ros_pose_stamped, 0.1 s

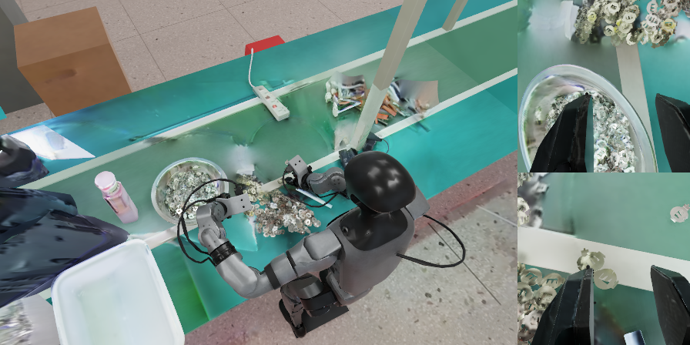R 340 10 63, 72 19 -67, 27 -96 1, 33. L 276 267 178, 45 -47 -76, -83 10 -55, 36. Camera -172 379 1050, 49 -23 -84, -43 -90 0
right_pose: {position: {x: 0.3404, y: 0.0103, z: 0.0626}, orientation: {x: -0.905, y: -0.124, z: -0.403, w: 0.051}}
right_gripper: {position: 0.0325}
left_pose: {position: {x: 0.2762, y: 0.2674, z: 0.1784}, orientation: {x: -0.576, y: 0.740, z: -0.344, w: 0.038}}
left_gripper: {position: 0.0358}

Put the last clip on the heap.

right_pose: {position: {x: 0.3834, y: -0.0212, z: 0.0545}, orientation: {x: -0.905, y: 0.007, z: -0.425, w: -0.007}}
right_gripper: {position: 0.0316}
left_pose: {position: {x: 0.2763, y: 0.2672, z: 0.1784}, orientation: {x: -0.576, y: 0.741, z: -0.344, w: 0.038}}
left_gripper: {position: 0.0359}
